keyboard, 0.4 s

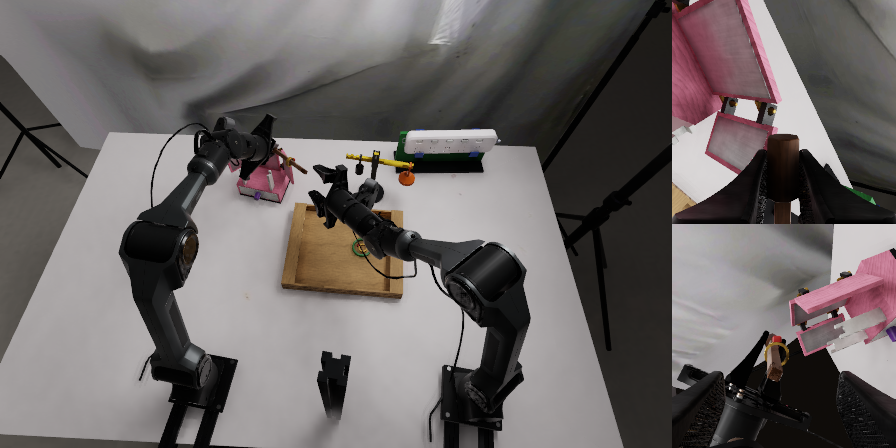R -43 717 538, -61 16 78, -18 92 -34, 66. L -162 721 646, 29 71 64, 47 -69 56, 17. Camera 930, 0 86 51, 100 0 0

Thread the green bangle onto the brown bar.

R> d22 f32 s14 k13 e1 l11 z2 L> x17
